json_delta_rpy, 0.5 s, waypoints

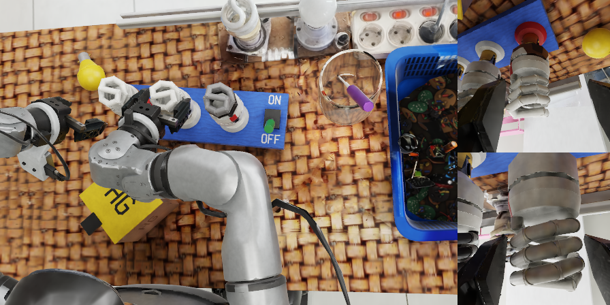R 343 41 129, 71 -20 -68, 29 96 2, 62. L 309 172 156, 35 -19 -92, 48 88 0, 68. Camera 145 -202 853, 15 19 -97, 4 -98 -18

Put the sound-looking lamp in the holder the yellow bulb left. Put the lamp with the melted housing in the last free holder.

{"right": {"position": {"x": 0.0, "y": -0.1, "z": 0.3}, "rotation": {"roll": 0.1, "pitch": 0.2, "yaw": 12.6}}, "left": {"position": {"x": 0.1, "y": -0.1, "z": -0.2}, "rotation": {"roll": 0.1, "pitch": 0.1, "yaw": -0.1}, "grip": 0.87}}
